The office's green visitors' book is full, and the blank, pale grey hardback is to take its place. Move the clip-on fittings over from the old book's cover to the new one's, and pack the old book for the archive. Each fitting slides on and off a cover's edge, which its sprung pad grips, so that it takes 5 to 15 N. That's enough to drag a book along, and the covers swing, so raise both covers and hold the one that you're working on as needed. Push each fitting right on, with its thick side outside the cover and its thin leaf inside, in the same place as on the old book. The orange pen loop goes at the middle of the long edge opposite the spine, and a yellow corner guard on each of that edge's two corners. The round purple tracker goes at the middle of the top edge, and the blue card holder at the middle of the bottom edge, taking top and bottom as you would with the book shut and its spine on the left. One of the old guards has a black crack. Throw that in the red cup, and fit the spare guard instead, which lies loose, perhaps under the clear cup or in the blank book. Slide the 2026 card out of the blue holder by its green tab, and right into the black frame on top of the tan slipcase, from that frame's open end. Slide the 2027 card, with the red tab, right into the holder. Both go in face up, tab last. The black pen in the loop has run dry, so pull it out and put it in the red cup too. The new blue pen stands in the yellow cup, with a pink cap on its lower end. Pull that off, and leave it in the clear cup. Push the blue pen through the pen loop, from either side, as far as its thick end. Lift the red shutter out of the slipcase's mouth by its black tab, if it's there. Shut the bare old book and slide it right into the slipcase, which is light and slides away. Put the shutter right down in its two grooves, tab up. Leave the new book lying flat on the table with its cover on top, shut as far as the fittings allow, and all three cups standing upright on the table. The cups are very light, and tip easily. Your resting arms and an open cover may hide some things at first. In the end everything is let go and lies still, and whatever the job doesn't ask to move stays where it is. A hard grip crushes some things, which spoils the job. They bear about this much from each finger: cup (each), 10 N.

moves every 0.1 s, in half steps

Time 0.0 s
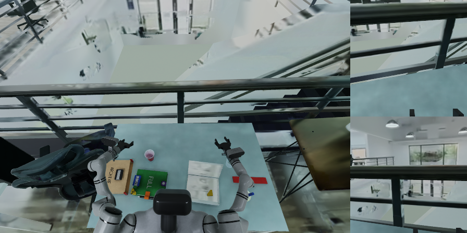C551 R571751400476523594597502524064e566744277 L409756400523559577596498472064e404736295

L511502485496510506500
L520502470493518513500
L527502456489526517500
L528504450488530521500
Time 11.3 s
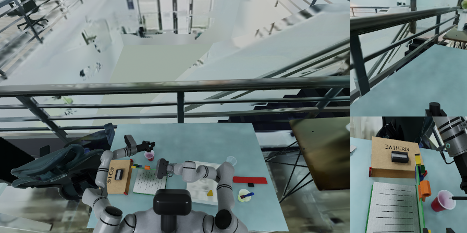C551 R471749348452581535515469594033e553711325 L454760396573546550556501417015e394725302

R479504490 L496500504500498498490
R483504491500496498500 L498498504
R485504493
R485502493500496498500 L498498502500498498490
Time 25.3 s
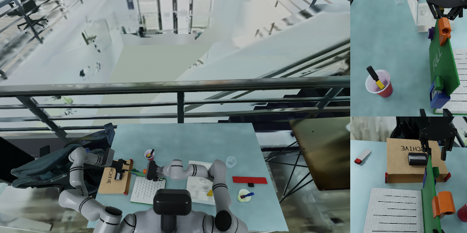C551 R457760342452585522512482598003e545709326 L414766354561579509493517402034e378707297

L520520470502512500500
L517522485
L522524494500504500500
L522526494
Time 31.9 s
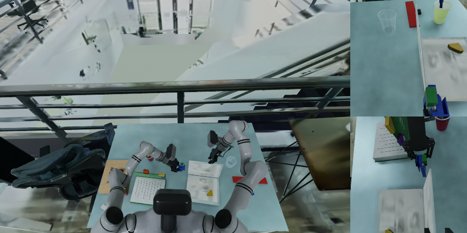C551 R547748359466593486513519597028e581686321 L501776358559580492487500401022e423720322

R516502501498500498500 L508498497
R516502501 L508498497
R510500501498500498500 L506498498
R506500500e496486502 L504500498
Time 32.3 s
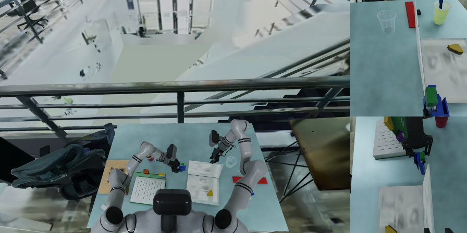C551 R550748359467593485513521597028e580685321 L501776357559580492487500401022e423720321

Re500488500
hold
hold
hold
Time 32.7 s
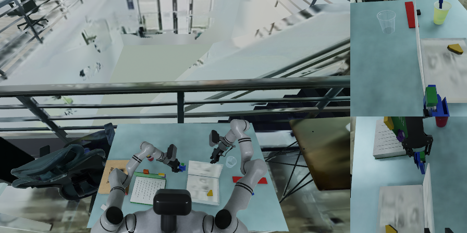C551 R550748359467593485513521597028e581684321 L502776357559580492487500401022e423720321

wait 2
R494516496502500500500
R488530495506500500500
R485540493
R485544491
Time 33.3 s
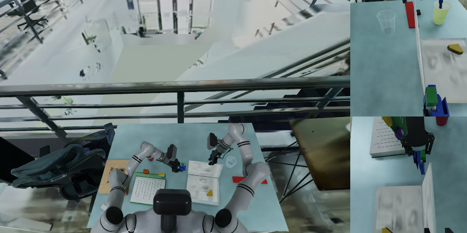C551 R548753359468594487513518598028e584687319 L502776357559580492487500401022e423720321

R485542493
R489538493
R496522496
R500510498500502500471
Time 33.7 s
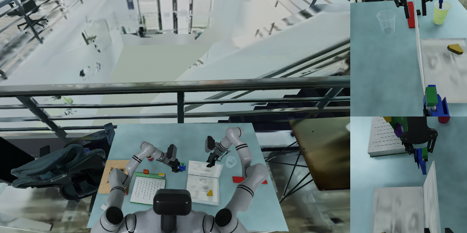C551 R545759358467594487513518598023e584692318 L502776357559580492487500401022e423720321

R502502500500502500471
R502502498500502500482
hold
hold
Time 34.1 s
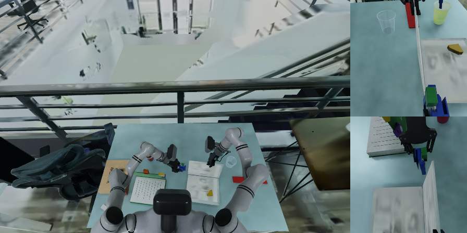C551 R545759358467594488513517598003e585692318 L502776357559580492487500401022e423720321

hold
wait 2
R499500488508500499497 L504500502
R499498480514500499497 L508498503
R500500480514498499497 L508500503
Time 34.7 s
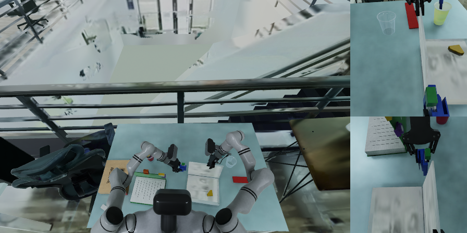C551 R545759356468594493514512598003e589693314 L503776358559580492487501401022e424720322

R501500488508498499497 L504500502
R501500490508500497497 L504500502500500498490
R499500488510500497497 L506500502
R501500488510500499497 L506500502
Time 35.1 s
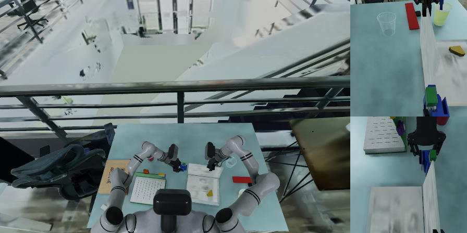C551 R545759353469595500514505599003e594694309 L504776358560580492486501401022e425720322

R501500488510500499497 L508500501
R501500488510500497497 L506500504
R502500494
hold
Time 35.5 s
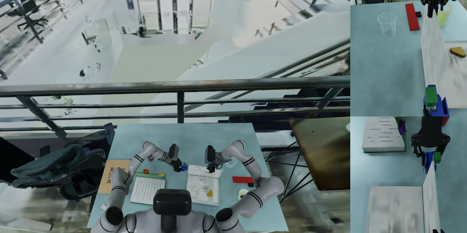C551 R544759351469595504514500599003e597695305 L505776358560580492486501401022e426719322

hold
hold
L506500500
L512500497
L512500495
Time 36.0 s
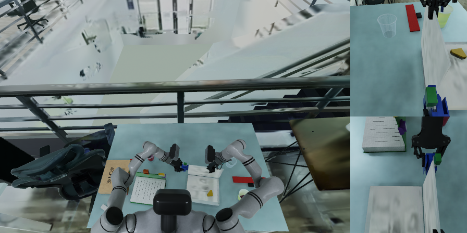C551 R544759351469595504514500599003e597695305 L506776358560579492487501401022e426720322

L512500497
L514500497
L512500497
L510502497
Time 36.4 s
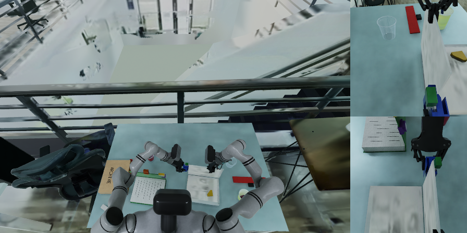C551 R544759351470595504514500599003e597695305 L509776357560579492487501401022e428719323

L512502497
L512502497
L512502499
L514502499
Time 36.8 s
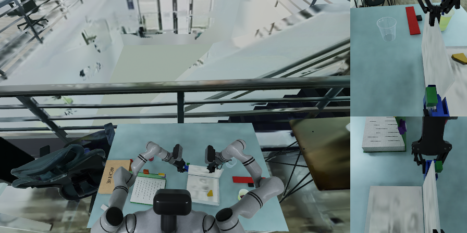C551 R544759351470595504514500599003e597695305 L511776357560579492487501401022e429719323

L512502499
L512502499e503488508
L512502499e503488508
L510496499
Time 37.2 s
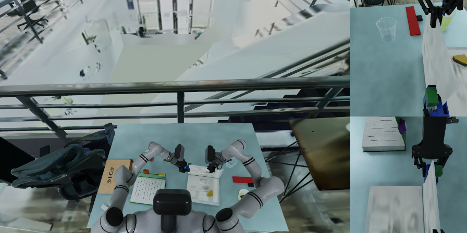C551 R545759351470595504514500599003e597695305 L513776357560580492487500401022e430718324

L514496499
L518496497
L516496497
R494500498 L514496497
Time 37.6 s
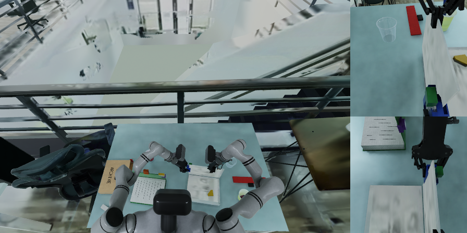C551 R545759351471595505514500599003e597694305 L514776357559580493487500401022e432717324

R494500498 L514496497
R494500500 L516496497
R494500500 L514496497
R494500498 L514494497
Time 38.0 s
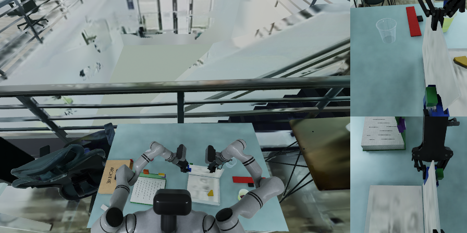C551 R545759351471595505514500599003e597694305 L516776357559580492487500401022e432717324

R494500498 L514494497e498490506
R494500498 L516494495e500490506
R494500500 L512494497
R494500500 L514494497
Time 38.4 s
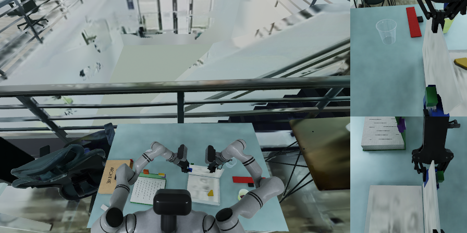C551 R545759351471595505514499599003e597694305 L517776357559580493487501401022e433716325

R494500498 L518492497
R494500498 L500500500500500500490
R494500498
R494500498
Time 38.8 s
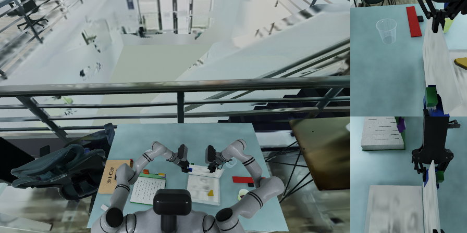C551 R546759351471595505514499599003e597694305 L517776357559581493487500401022e433715325

R494500498
R494500498
R498500500 L502498500500500500515
R500500500500500500497 L502498500500500500514
L502500500500500500513
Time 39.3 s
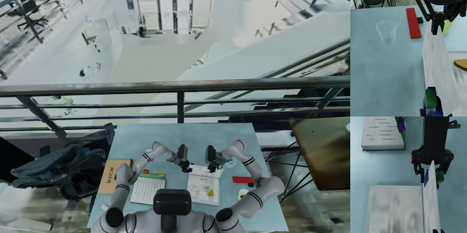C551 R546759351470595505514499599003e597694305 L518776357559580492487500401033e433715325

hold
hold
hold
R500500500500500500521 L482478501
R500500500500500500521 L466456505
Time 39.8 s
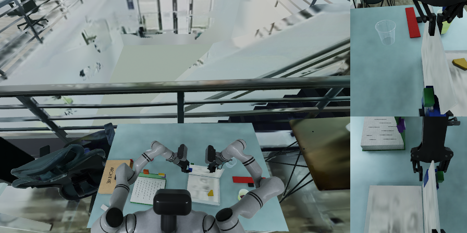C551 R545759351470595505514499599013e597694305 L516773357559581492486500401035e431714326

R500500500500500500517 L455444513
L449444518
L449442518
L467462513
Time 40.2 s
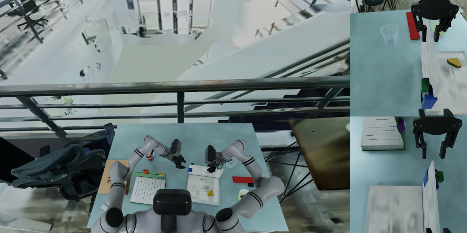C551 R545759351470595505514499599022e597694305 L508763359559581492486500401035e425710327

R508472497500500500505 L463462513
R514444497500500500505 L451450514
R488440499502500502505 L439448517504498500500
R460452495504498504500 L439458511
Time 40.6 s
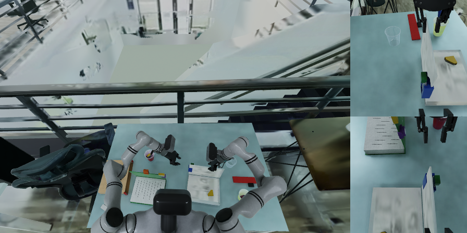C551 R544750350470595505514499599028e597690306 L498754361559581493487501401035e419706328

R439468493504496506500 L434472503504498504500
R435480495504498504500 L432476501506498504500
R429484495504498506500 L429482495506500502500
R427486495504496506500 L427488495504498502500
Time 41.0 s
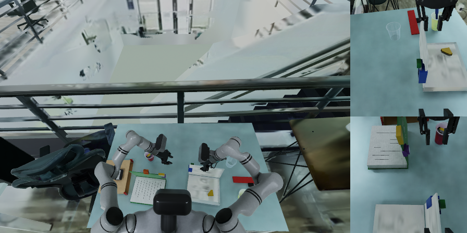C551 R532746349467594507514497599028e594689310 L485749361557582496487505401035e409704326

R429486495504498506500 L427490491504498504500
R429486495506498506500 L429488491506498504500
R429488495506496506500 L429488491506498504500
R429488495504496504500 L427490493506498504500
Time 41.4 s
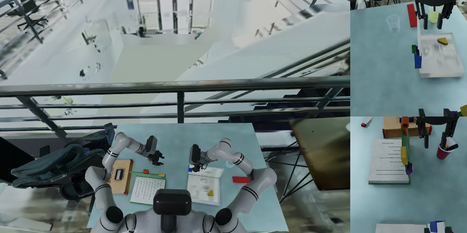C551 R518744348463592510513494599028e589689315 L471747359555583500487509401035e400704321

R429488495504498504500 L427490493506498504500
R427488493504496506500 L429488491506498504500
R427492493504496506500 L429488489506498504500
R427492493504498506500 L429490491506498504500
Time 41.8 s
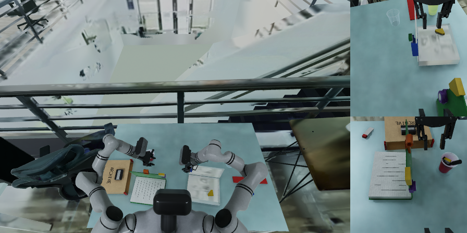C551 R504742347460591512513492599028e581689321 L458745357553584504488513402035e391703316

R427492493506498506500 L449494494e478504478
R427494493506496506500 L470496496e489506487
R427496493504496506500e448510526 L463498491502500500500
R427498493504498504500e444510524 L441496486504500502500
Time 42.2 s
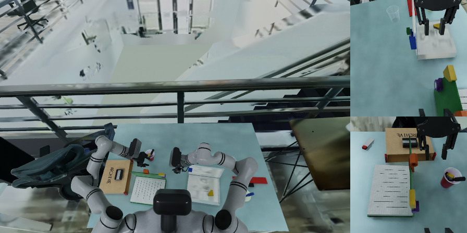C551 R490741346457589515512489599028e572690325 L449744355553585506487515402035e387703311

R427500491504498504500 L428500481504498504500
R427500491504496506500 L430502479
R427502493504498506500 L434508473502498502500
R427502493504498504500 L436510471
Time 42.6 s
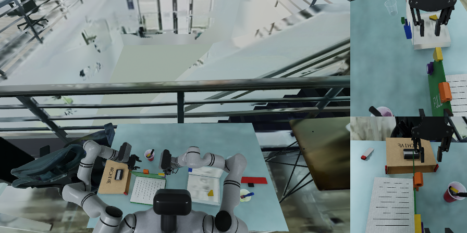C551 R476742345454587517512487598028e562690329 L436744351552585509488517402035e381704303

R427502491504498506505 L441516468500498502496
R427502491504498506505 L450516472
R455502493 L471510482
R462500495 L479506488
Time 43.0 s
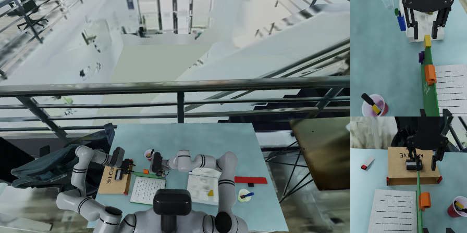C551 R464742343452586519511485598033e553691331 L429747347551586509488517402032e377704296

R460502499502500502500 L483504489e486490477
R455502493 L481504489e484490475
R471502494502498502500 L485504493
R478500498 L490502495
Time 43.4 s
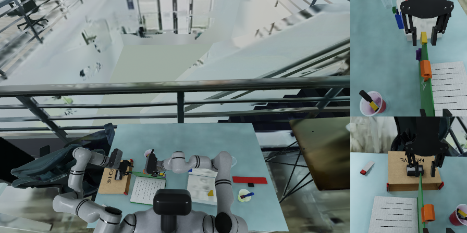C551 R458743343451585519511484598033e547691331 L426748345551586509488517402032e375703293

R480500500502500502500 L492502495
R478500498 L492502497
R482500497 L492502497
R482500497 L494500496
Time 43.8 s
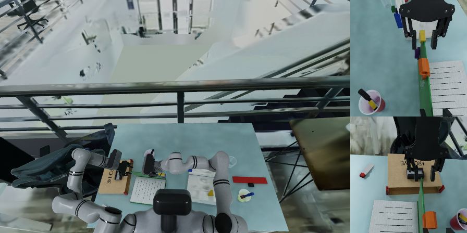C551 R454743342450584520511483598033e545691331 L425748344551586509488517402032e375704292

R484500499502500502500 L492500497
R484500497e488510499 L492500497
R488500499 L494500498
R494500498
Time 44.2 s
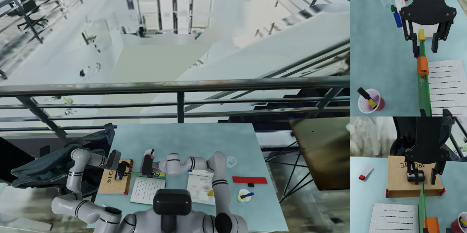C551 R452743342450584521511482598033e542692331 L424749344551586509488517402032e375704292

Le493492492
Le493492492
hold
hold
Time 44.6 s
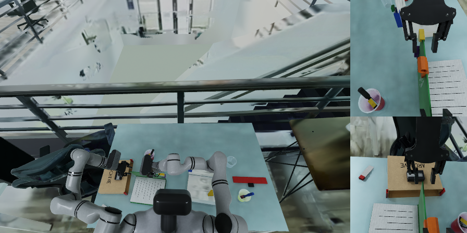C551 R452743342450584521511482598033e542692331 L424748344551586509488517402032e374703291

hold
R488518505 L508514501
R479534510 L514526503
R484532505 L514524499
R488524503 L514522501
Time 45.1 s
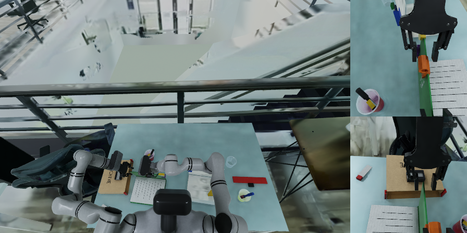C551 R448748343450584521511482598033e540695330 L426752344551586509488517402032e375705291

R488522505 L516524503
R488522505 L516524501
R490516503 L512518501
R496510500500500502466 L510516501
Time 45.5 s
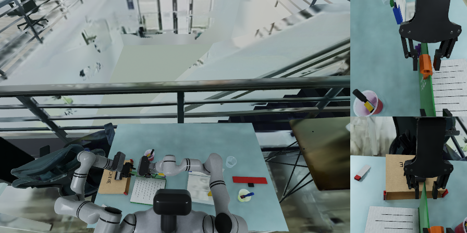C551 R446751344449584521511482598027e539696330 L428756345551586509489517402032e376708291

R500504500500500502467 L510514501
R502502500498500500478 L510514499
R502502502498500498480 L510514499
R500502500500500500480 L510514499
